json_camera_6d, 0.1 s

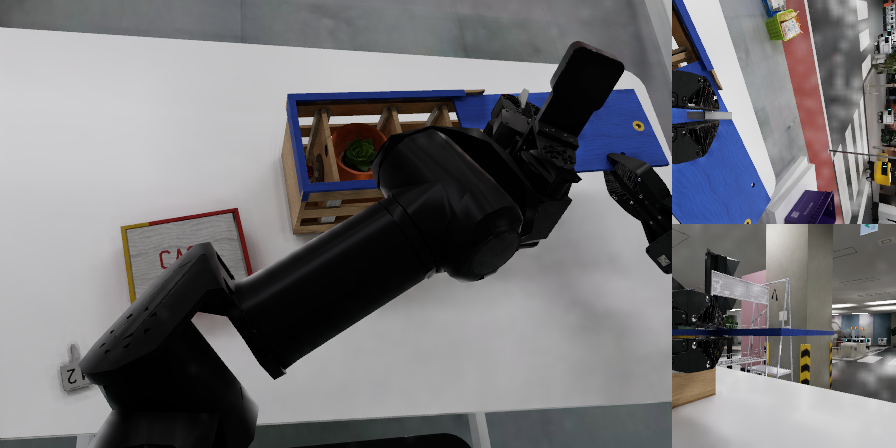R 387 -85 805, -56 -78 28, -15 43 89, 6. L 232 -149 728, 25 -51 82, 91 41 -2, 8. Camera 735, 17 -44 -88
{"right": {"position": [0.387, -0.085, 0.805], "rotation": [0.815, -0.453, 0.360, -0.153, 0.430, 0.890], "gripper": 0.006}, "left": {"position": [0.232, -0.149, 0.728], "rotation": [0.326, -0.756, -0.568, 0.911, 0.411, -0.024], "gripper": 0.008}}

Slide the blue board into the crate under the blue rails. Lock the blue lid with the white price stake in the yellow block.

{"right": {"position": [0.361, -0.079, 0.799], "rotation": [0.818, -0.446, 0.364, -0.160, 0.431, 0.888], "gripper": 0.000}, "left": {"position": [0.232, -0.149, 0.728], "rotation": [0.325, -0.755, -0.569, 0.912, 0.410, -0.023], "gripper": 0.000}}
